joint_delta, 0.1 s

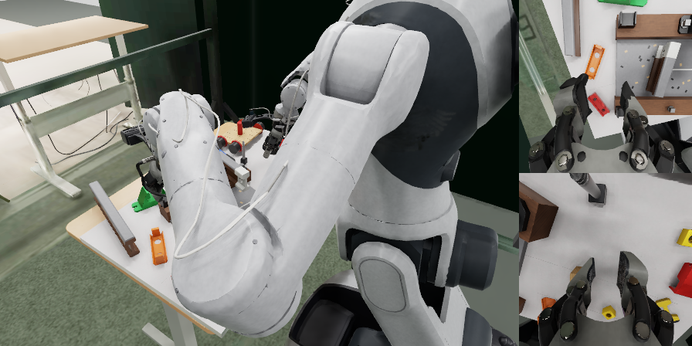R joints -1 -45 -34 -99 20 30 19, 407 -180 47, 30 19 -93, 29 -95 -10, 30. L joints 81 -29 -76 -125 32 22 -65, 391 286 216, 48 -12 -87, -26 -97 0, 39. Camera -114 660 698, 44 -67 -60, -83 -55 0

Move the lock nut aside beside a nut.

R530542475489481434549501 L500500500500500500500501
